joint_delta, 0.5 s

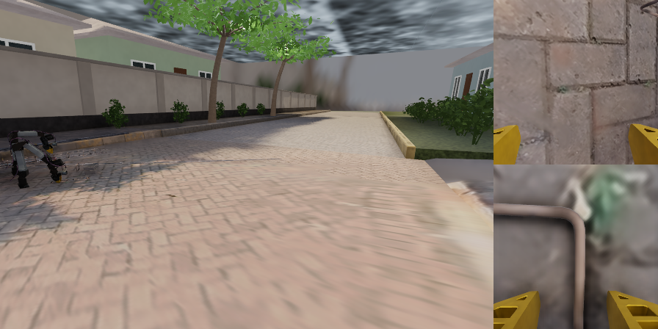R joints -22 88 42 -27 -2 0, 273 -417 13, 28 -8 -96, -36 -93 -3, 41. L joints 3 93 90 -74 27 20, 335 254 218, 23 -44 -87, -39 -86 34, 71. Camera -216 -3563 759, 69 69 -22, 71 -71 0

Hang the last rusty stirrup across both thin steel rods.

R505498485490518510459 L500500500500500500501
